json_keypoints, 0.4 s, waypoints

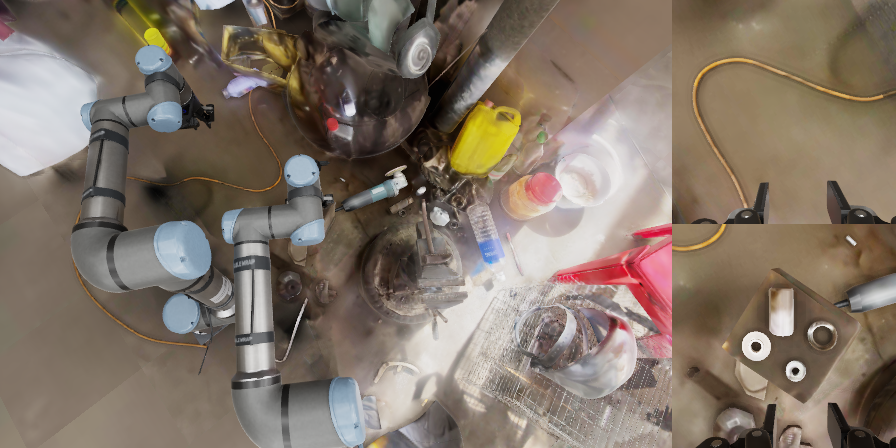R 487 269 335, 0 -1 -100, 85 -53 1, 39. L 379 718 333, 1 0 -100, -85 53 -1, 43. Camera 366 -6 1352, 14 18 -97, 79 -62 0
{"right": {"points": [486.7, 269.3, 454.8, 462.4, 284.3, 334.6, 512.0, 252.9, 335.0]}, "left": {"points": [377.7, 717.4, 452.8, 352.0, 734.2, 332.6, 405.2, 701.0, 333.0]}}

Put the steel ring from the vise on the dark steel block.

{"done": true}
